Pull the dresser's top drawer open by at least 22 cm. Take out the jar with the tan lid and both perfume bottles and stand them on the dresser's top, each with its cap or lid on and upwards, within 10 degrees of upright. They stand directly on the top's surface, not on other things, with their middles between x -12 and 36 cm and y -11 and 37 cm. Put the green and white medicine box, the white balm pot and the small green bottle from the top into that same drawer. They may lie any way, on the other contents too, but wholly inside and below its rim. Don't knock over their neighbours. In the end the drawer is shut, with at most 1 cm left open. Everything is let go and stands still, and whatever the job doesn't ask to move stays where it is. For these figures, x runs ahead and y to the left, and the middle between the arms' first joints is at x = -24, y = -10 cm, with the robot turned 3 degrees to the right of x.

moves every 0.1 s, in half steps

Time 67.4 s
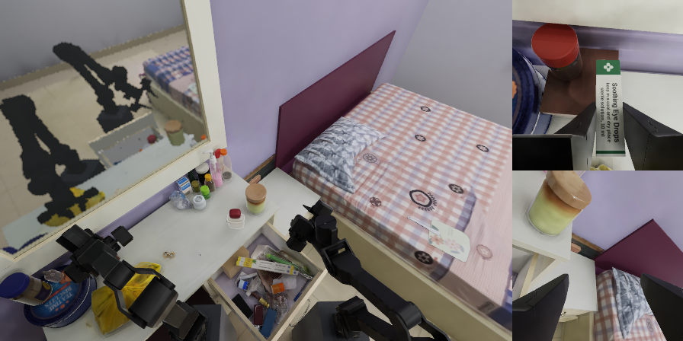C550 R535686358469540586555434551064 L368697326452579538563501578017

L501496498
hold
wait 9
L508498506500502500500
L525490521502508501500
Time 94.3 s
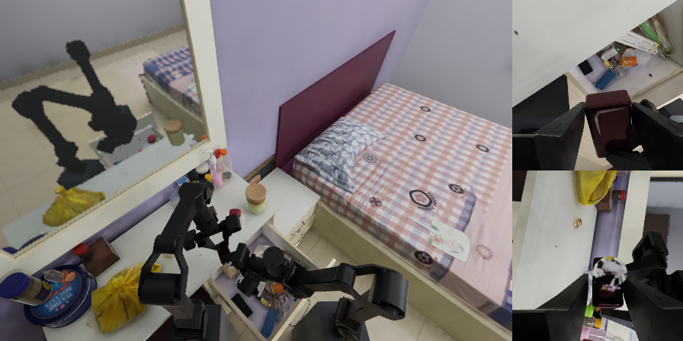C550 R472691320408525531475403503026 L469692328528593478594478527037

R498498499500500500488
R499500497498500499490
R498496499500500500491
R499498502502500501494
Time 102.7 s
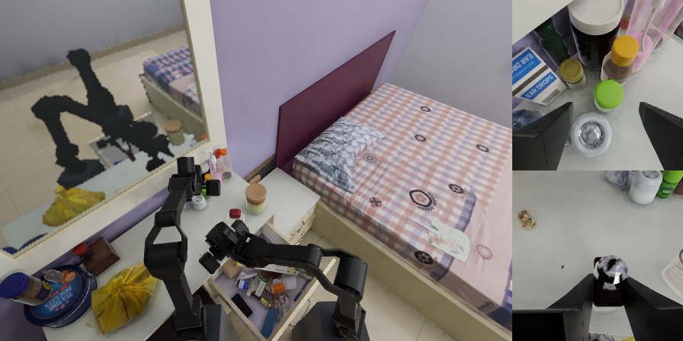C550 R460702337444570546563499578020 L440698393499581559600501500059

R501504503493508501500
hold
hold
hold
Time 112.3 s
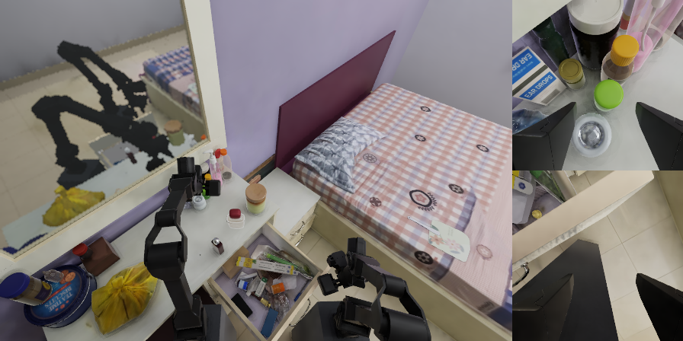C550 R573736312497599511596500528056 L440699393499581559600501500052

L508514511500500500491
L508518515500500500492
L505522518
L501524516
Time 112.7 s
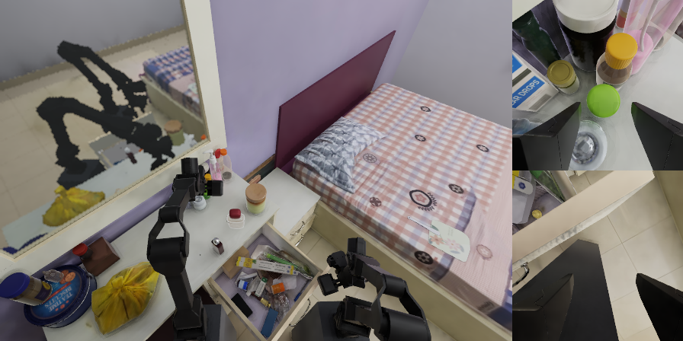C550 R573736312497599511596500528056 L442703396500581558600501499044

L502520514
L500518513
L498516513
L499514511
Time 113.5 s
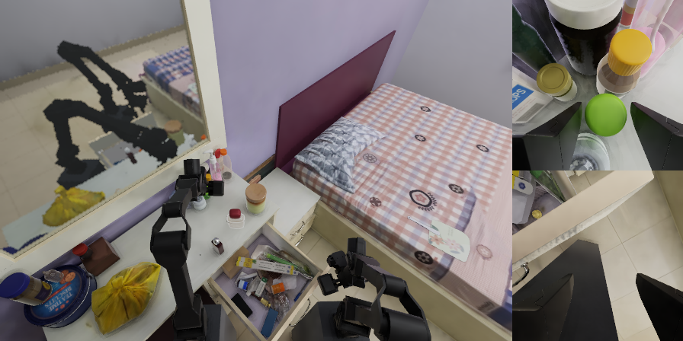C550 R573736312497599511596500528056 L442708399500581558600501499043

L499500502500500500494
L502500501500500500494
L500500500500500500489
L500500500500500500489
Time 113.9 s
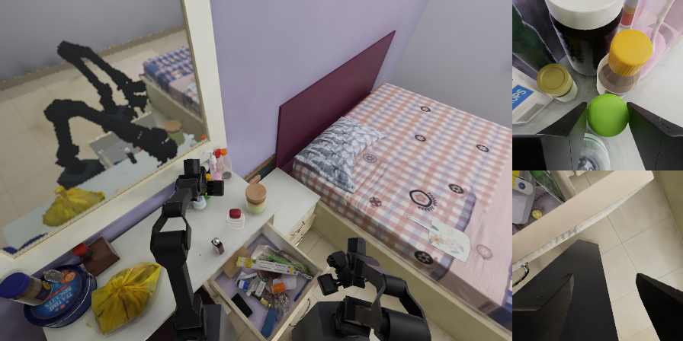C550 R573736312497599511596500528056 L442708399500581558600501500033

L500500500500500500490
L500500500500500500491
L497500501500500500492
L500500500500500500494
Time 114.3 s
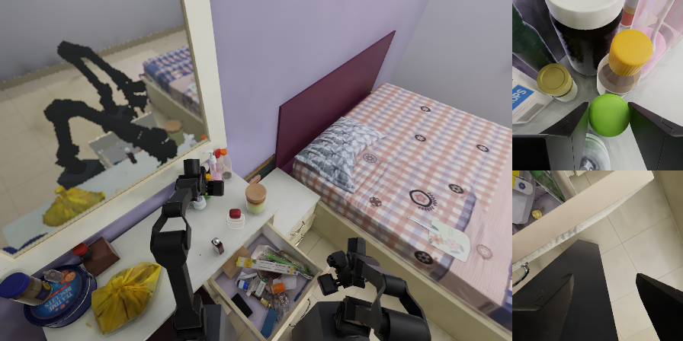C550 R573736312497599511596500528056 L442708399500581558600501500031

L500498500500500500505
hold
hold
L508496497
L514492494
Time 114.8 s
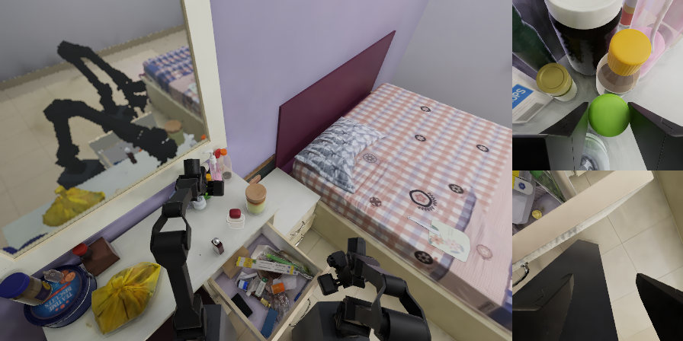C550 R573736312497599511596500528056 L442707399500581558600501499031

L522484491
L520480490
L520482490
L517486493
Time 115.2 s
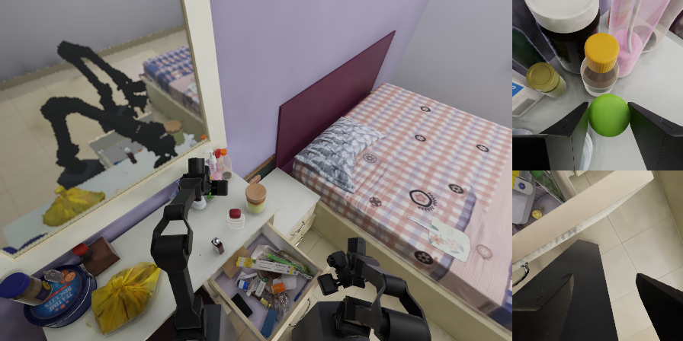C550 R573736312497599511596500528056 L447704397500581558600501499031

L514488494
L515488492
L509490495
L505496498
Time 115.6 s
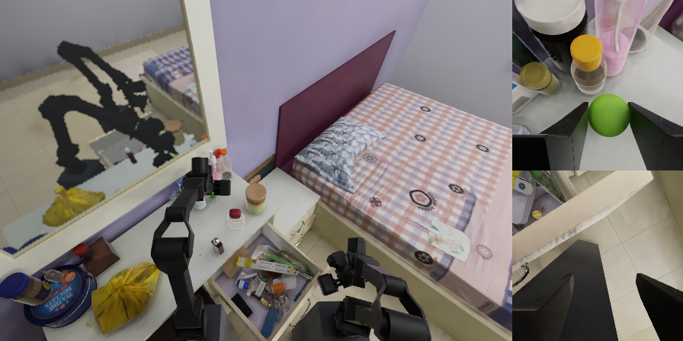C550 R573736312497599511596500528056 L449702396500581558600501499031

hold
hold
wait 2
L513488495503502499500
L539456483506506496500
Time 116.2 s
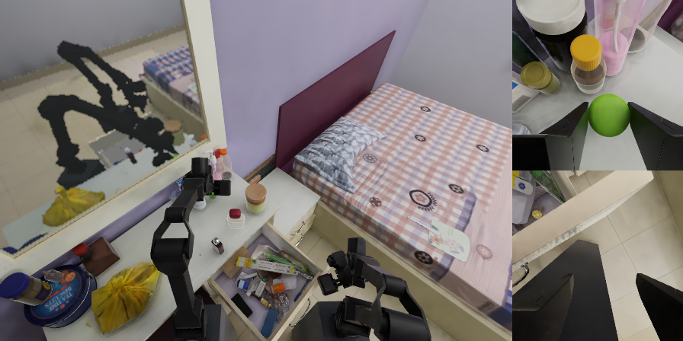C550 R573736312497599511596500528056 L450700395500581559600501499031

L579418465511512492500
L603390443515516487500
L613382421517520484500
L609384408518522482500
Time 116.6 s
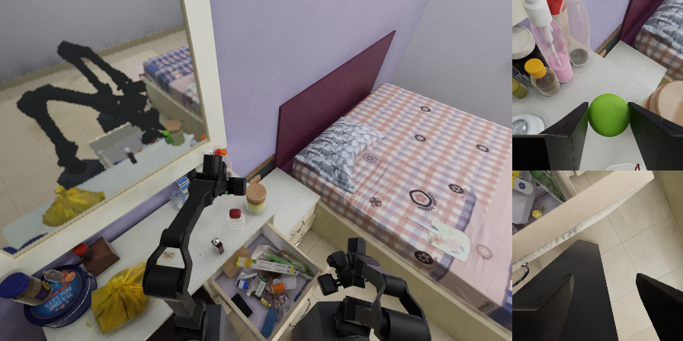C550 R573736312497599511596500528056 L471679384514573567599493487031

L592402405515520483500
L568424418511516486500
L539456446506510492500
L515484478
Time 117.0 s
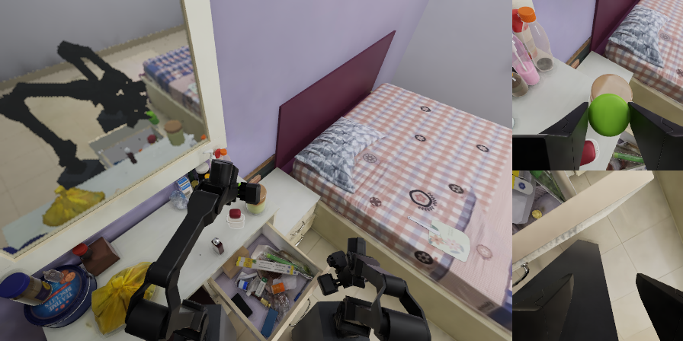C550 R573736312497599511596500528056 L483665371527567570596486477031

L502496496
hold
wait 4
L519526489494504499500
L565592453476516499500
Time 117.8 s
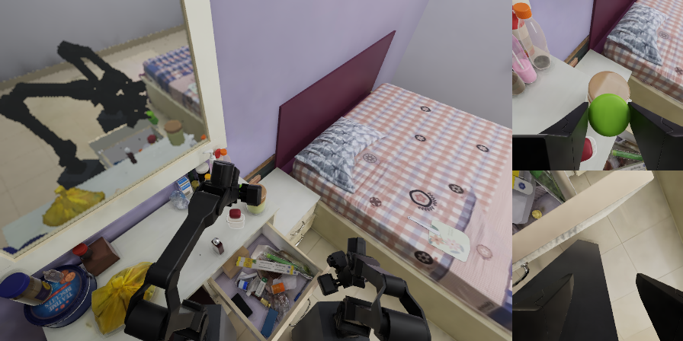C550 R573736312497599511596500528056 L486669368528569567596485475031

L608672399453528502500
L618716346438534508500
L591714315439534515500
L549676319448528520500
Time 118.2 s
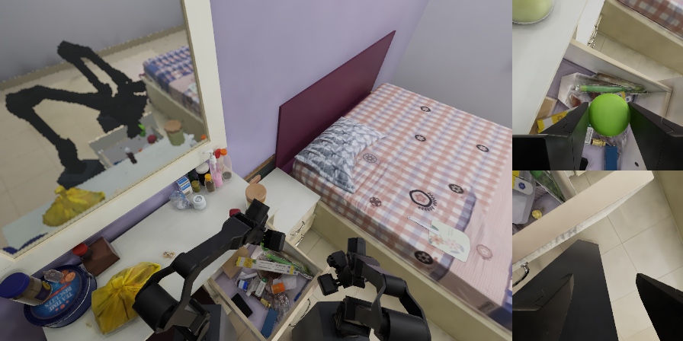C550 R573736312497599511596500528056 L506707337533590529590479461031

L516610375466518515500
L501544447486506506500
L498510490
hold
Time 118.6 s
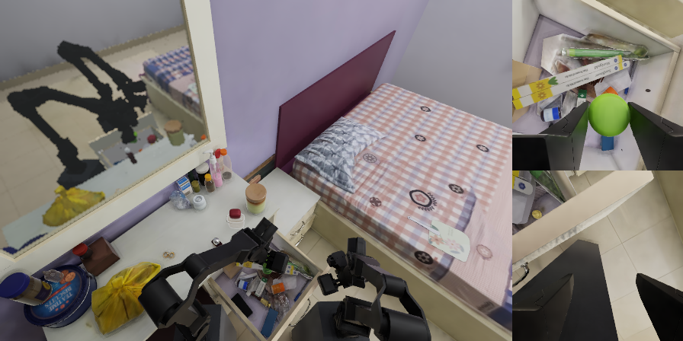C550 R573736312497599511596500528056 L507716326530594518589479459031

hold
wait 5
L504508497499502502500
L508530488494504504500
L515560478486506506500
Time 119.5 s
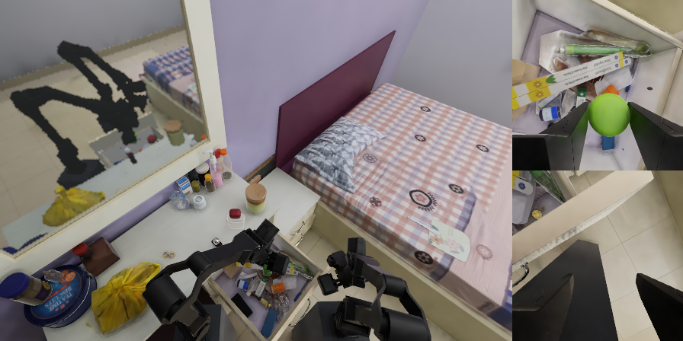C550 R573736312497599511596500528056 L508721325529595515588480458031

L517588464480508510500
L515608450476510513500
L507618439475510515500
L499622428473510516500
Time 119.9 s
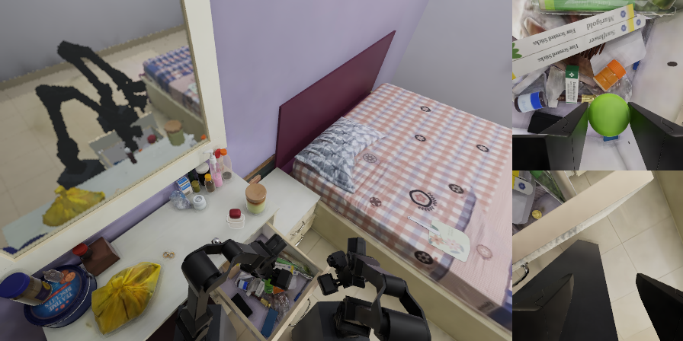C550 R573736312497599511596500528056 L509742314520598497587480455031

L486616422474510517500
L478604425477508516500
L471588431480508515500
L473564445483504512500
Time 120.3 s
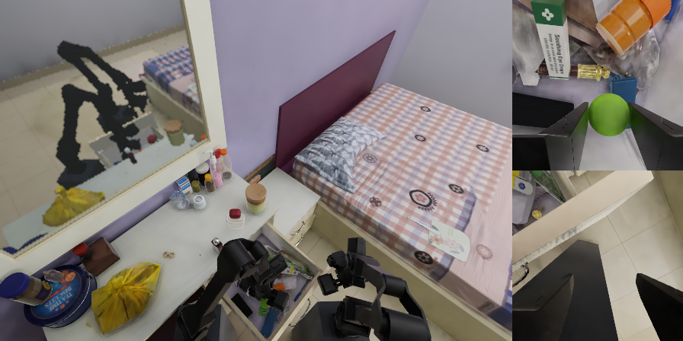C550 R573736312497599511596500528056 L505761300509598481587483453031

L483538465490504506500
L492516485
hold
hold
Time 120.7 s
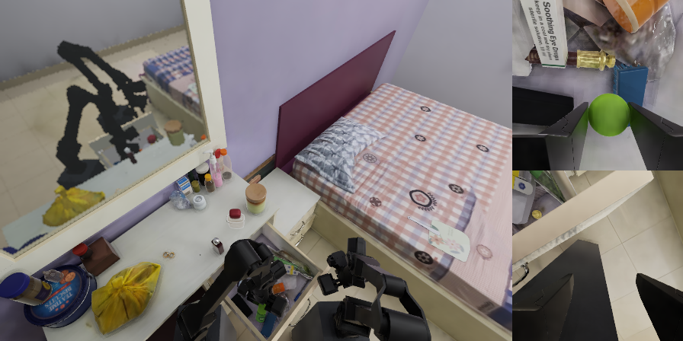C550 R573736312497599511596500528056 L503764297507597478587483453031

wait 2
L500502500
L501506503
L498512499
L502516501
L502518501
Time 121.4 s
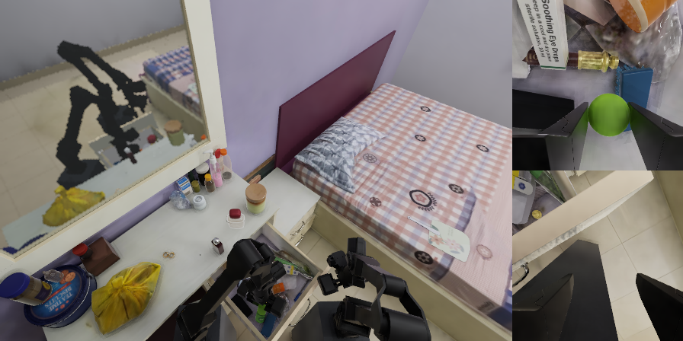C550 R573736312497599511596500528056 L503767297507597478587483453031

L504518502
L500514500
L502508501
L500504500
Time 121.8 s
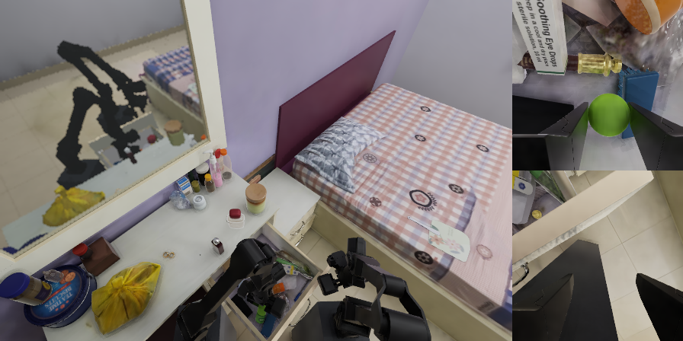C550 R573736312497599511596500528056 L503769297507597478587483453031

hold
L500500500500500500514
L500500500500498500513
L501500503500500500507
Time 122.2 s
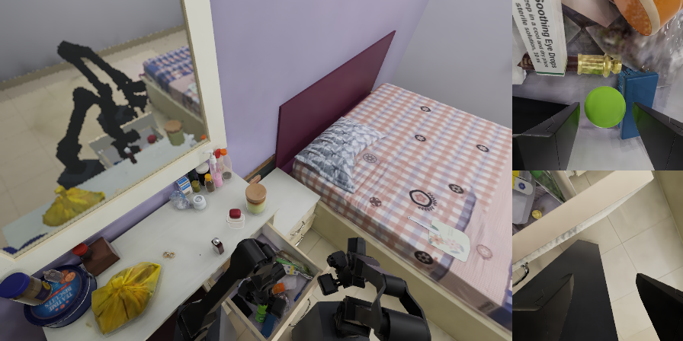C550 R573736312497599511596500528056 L503769297507597478587483453044

hold
hold
hold
hold
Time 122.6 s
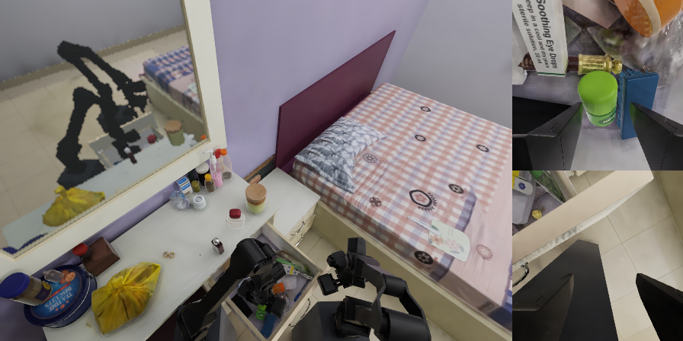C550 R573736312497599511596500528056 L503769297507597478587483453042

L499492502
L499484502
L497476501
L499472502
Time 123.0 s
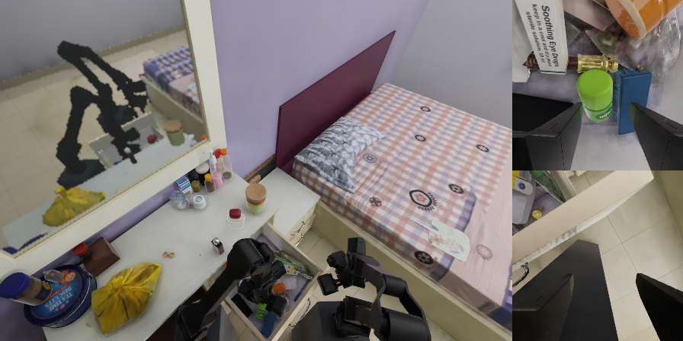C550 R573736312497599511596500528056 L503766298508597479587483453042

L496470503
L496482503
L499486502
L501482503
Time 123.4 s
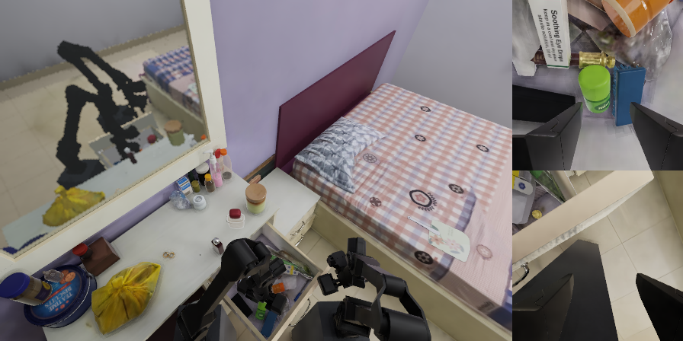C550 R573736312497599511596500528056 L503762298508597479587483453042

L499486502
L498496499
hold
hold
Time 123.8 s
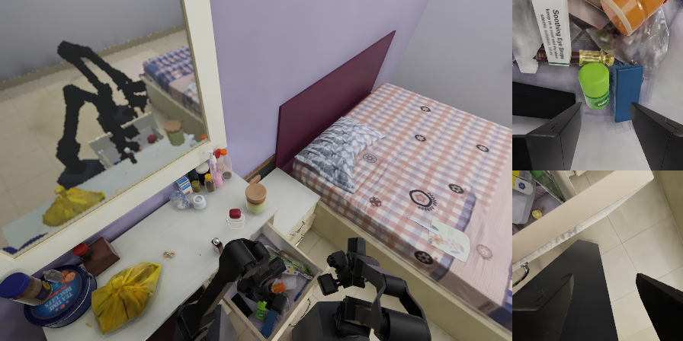C550 R573736312497599511596500528056 L503761298507597478587483453042

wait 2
L511490519504496500500
L538458569518486495500
L570404636533470487500
L572342688548456483500
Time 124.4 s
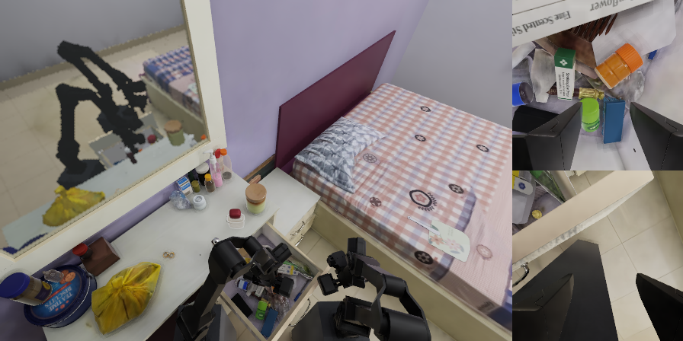C550 R573736312497599511596500528056 L512748316515599495592485463042

L548280709555446482500
L508232701559440479500
L490328613536464486500
L462328584533464487500
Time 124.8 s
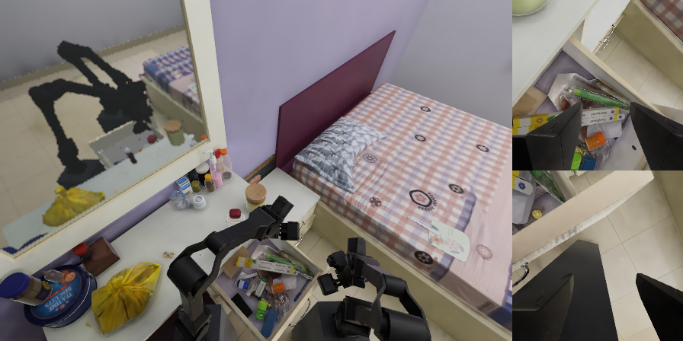C550 R573736312497599511596500528056 L515708349520592533598482489042

L435292575538458485500
L418268569542454482500
L440360529527470491500
L475446506510488498500
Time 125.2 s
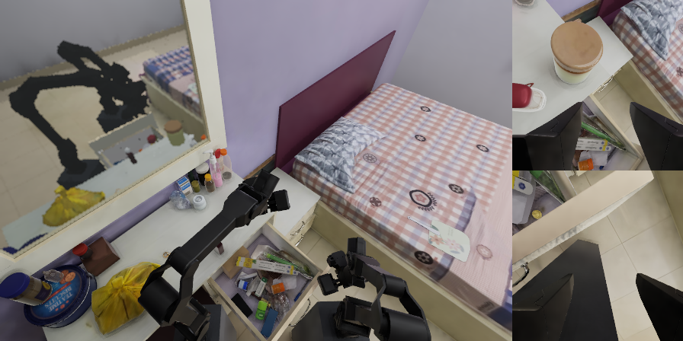C550 R573736312497599511596500528056 L503674359516581557596475508042

L496492500
hold
hold
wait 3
L487506514499496502500
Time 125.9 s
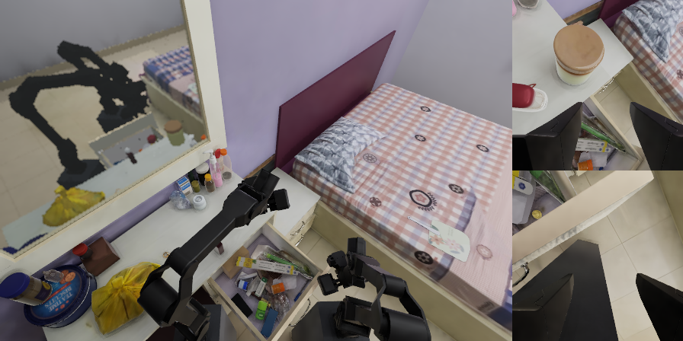C550 R573736312497599511596500528056 L503673359516581557596475509042

L447524546497480505500
L394554582496462513500
L347576602493448519500
L309590597490440522500
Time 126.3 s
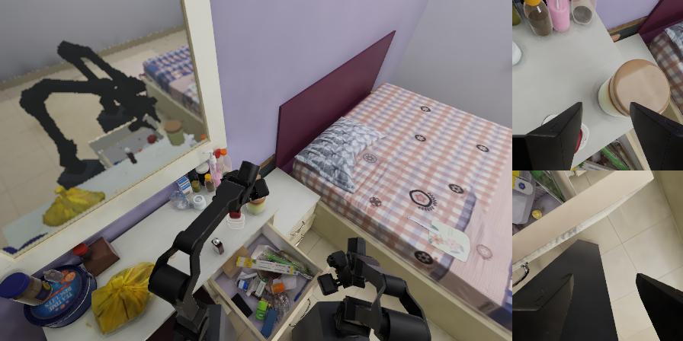C550 R573736312497599511596500528056 L479685375492583555592485536042

L290590577487438523500
L297584549486442520500
L333568524489454514500
L395544507492472507500
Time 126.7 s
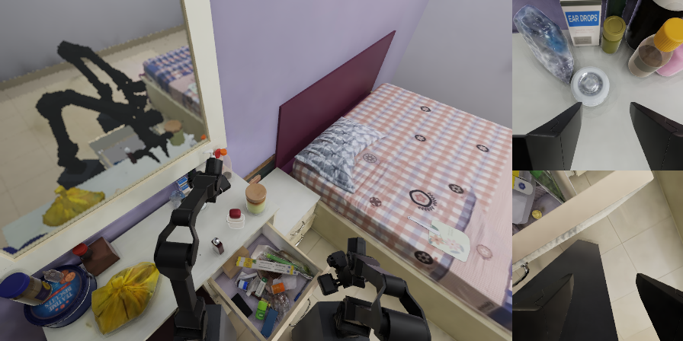C550 R573736312497599511596500528056 L443700383464585539574501567042

L459516502496490503500
L494504499
hold
hold
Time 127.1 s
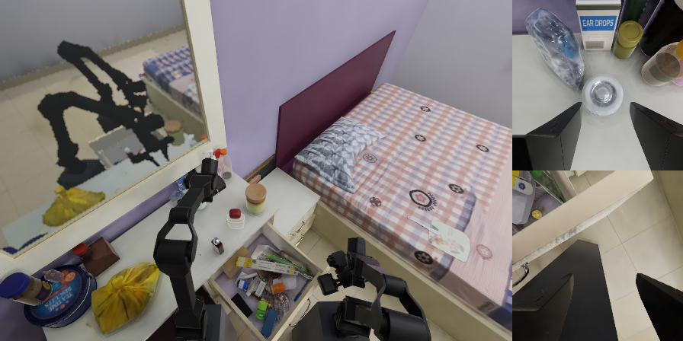C550 R573736312497599511596500528056 L440701383462585537572502569042

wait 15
L498506504502500501507
L497512505502500501507
L493520505500500500514
L489524508500500500510
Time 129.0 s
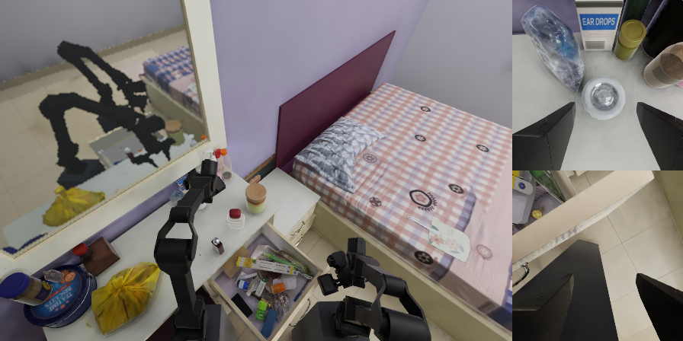C550 R573736312497599511596500528056 L439704384462584538572502569058

L493518505498500499505
L495516506
L494520508
L497518505
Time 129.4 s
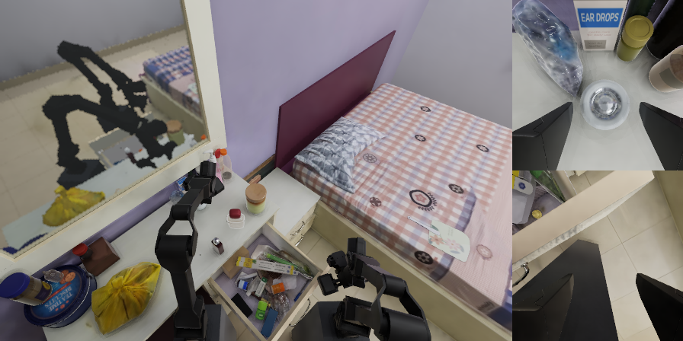C550 R573736312497599511596500528056 L437708385462585538572501569059

L497516505
L495516506
L495514506
L494514504
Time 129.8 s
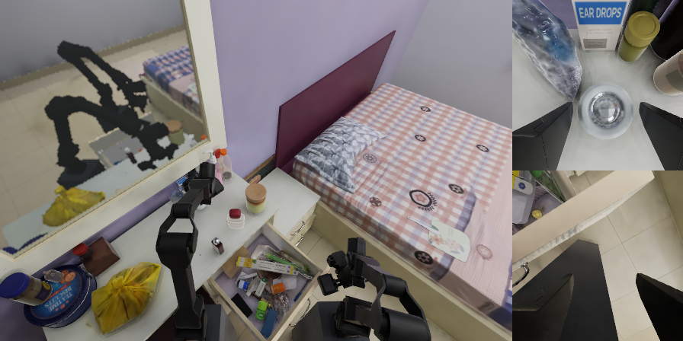C550 R573736312497599511596500528056 L437710386462585538572501569059

L496514505
L496510503
L499508502
L499508502
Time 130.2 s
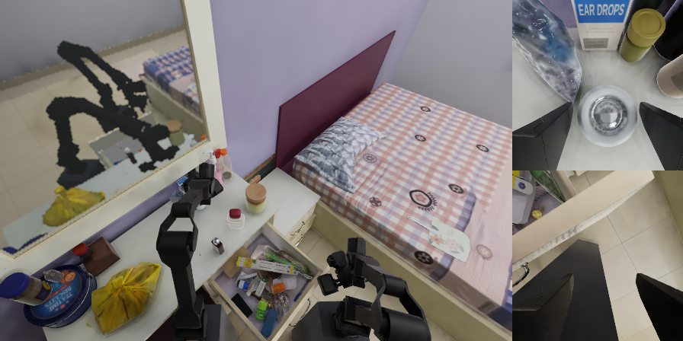C550 R573736312497599511596500528056 L436712387462585537572502569059

L499506502
hold
L500500500500500500494
L501502498500500500494
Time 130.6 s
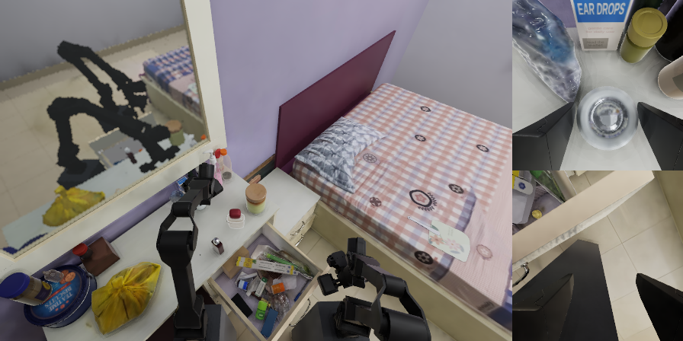C550 R573736312497599511596500528056 L436712387462585537572501569054

L500500500500500500489
L500502500500500500489
L502500501500500500489
L500500500500500500489
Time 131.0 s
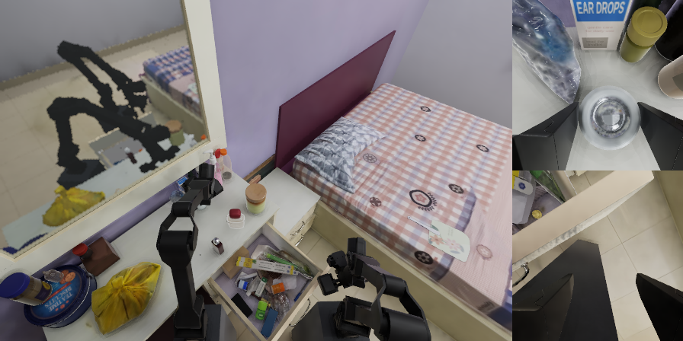C550 R573736312497599511596500528056 L436713387462585537572502569048

L500500500500500500489
L500500500500500500494
L500500500500500500494
L500500500500500500494
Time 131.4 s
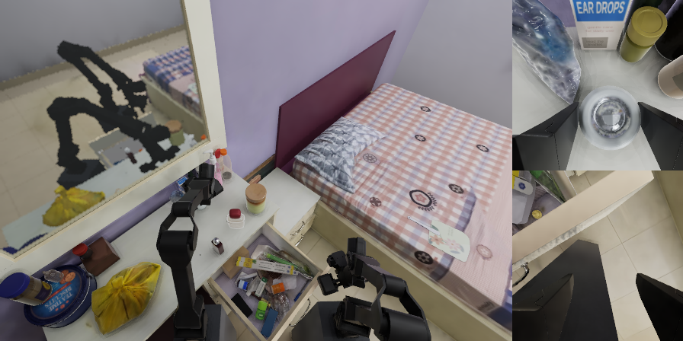C550 R573736312497599511596500528056 L436713387462585537572502569047

L500500500500500500505
L504488497
L506480492
L506482496
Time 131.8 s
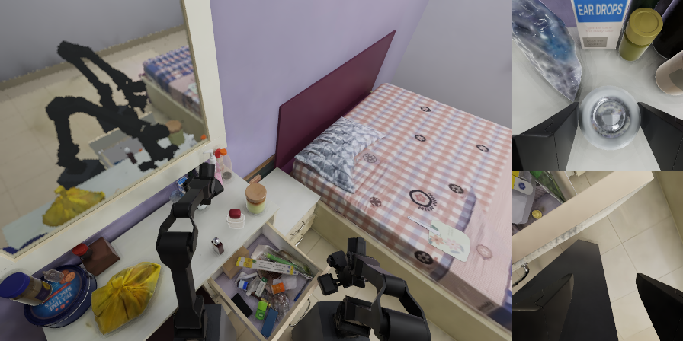C550 R573736312497599511596500528056 L437711386463585537573502569048

L506480496
L507476495
L506482496
L503492499
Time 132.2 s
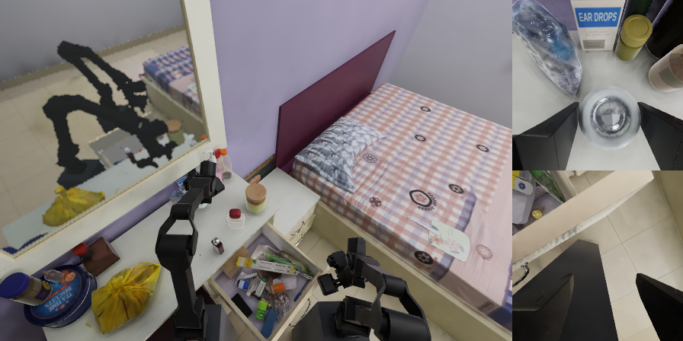C550 R573736312497599511596500528056 L438707386463585537573502569048

hold
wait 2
L505492498502502501500
L523470493506508501500
L551446482511520501500
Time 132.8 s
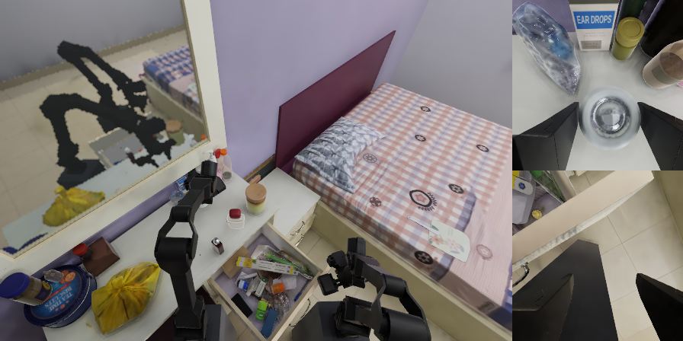C550 R573736312497599511596500528056 L441703384464584541575500566048

L570424469515528501500
L585408457520534501500
L592402442522538500500
L590404428523542498500
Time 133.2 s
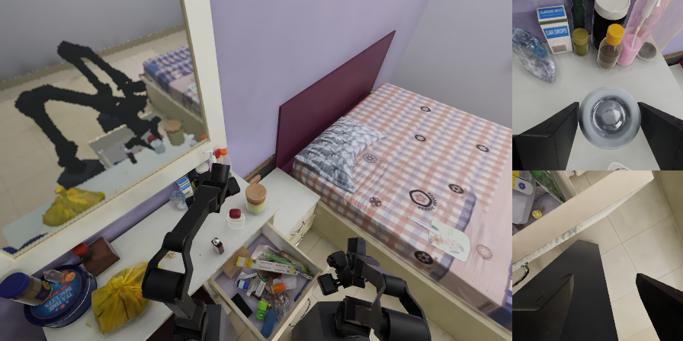C550 R573736312497599511596500528056 L458685376476576560589492546048

L583412420523542498500
L573426417523540498500
L559438419522536500500
L545452430521532499500
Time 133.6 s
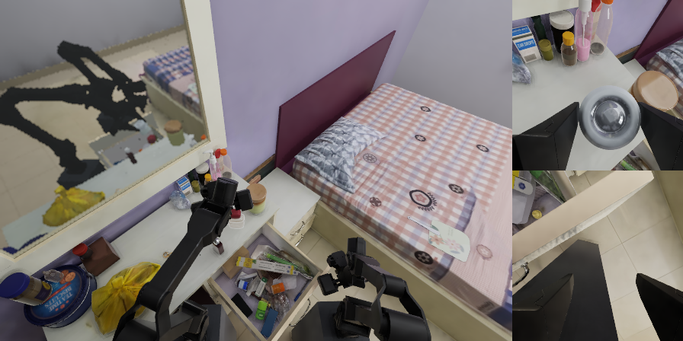C550 R573736312497599511596500528056 L471670360495566575597486518048

L530466446516524499500
L518482467509514500500
L509494486503506499500
hold
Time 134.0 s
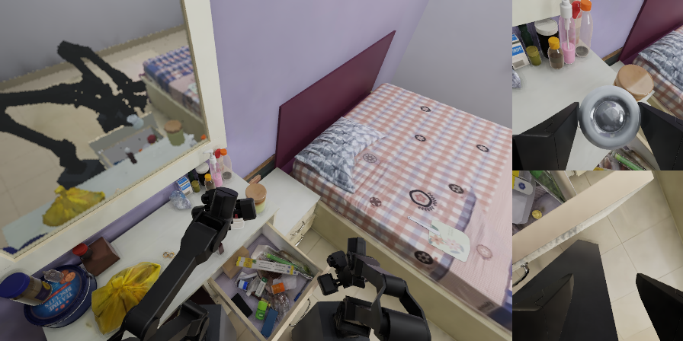C550 R573736312497599511596500528056 L475667355503561579598484509048

hold
hold
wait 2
L513514495496506503500
L546556482490520506500
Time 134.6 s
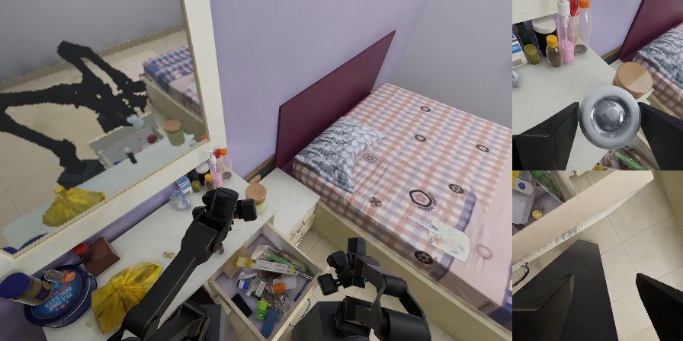C550 R573736312497599511596500528056 L477669354505563578599485506048

L591610459481542511500
L614652428476556517500
L614670393473566520500
L592670369473568520500
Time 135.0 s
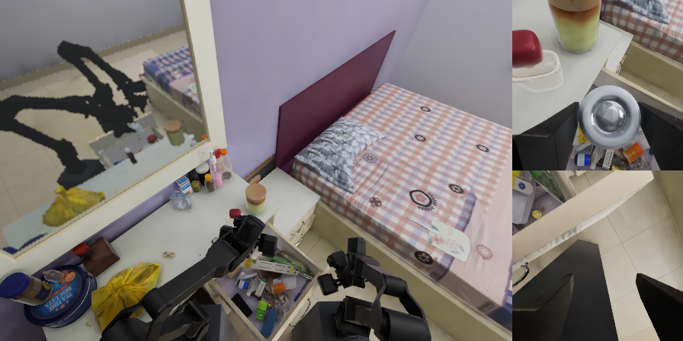C550 R573736312497599511596500528056 L497699337524576560595495468048

L558650366475562519500
L529616383482550518500
L510570425489532513500
L503526470496512505500
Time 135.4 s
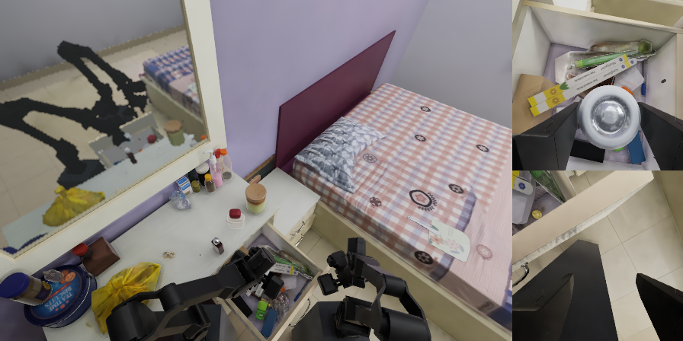C550 R573736312497599511596500528056 L503718318532585541581498442048

L502504496
hold
hold
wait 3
L502504501
